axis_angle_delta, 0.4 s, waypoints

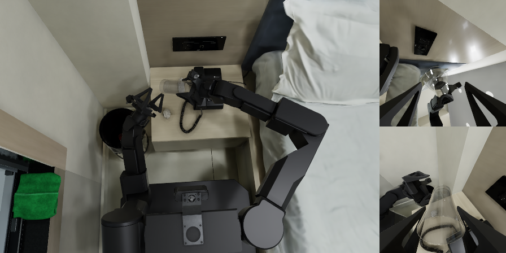R 508 1 613, 35 81 -47, 92 -40 0, 61. L 512 106 565, 68 -61 42, -12 47 88, 85. Camera 50 38 1548, 31 -6 -95, -6 -100 4

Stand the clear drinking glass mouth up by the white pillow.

right position: -1.8 -5.0 -1.9; rotation: -0.91 0.41 0.00 11.6; gripper: 5.0
left position: -1.2 1.2 -0.3; rotation: 0.50 -0.83 0.27 0.5; gripper: 8.6
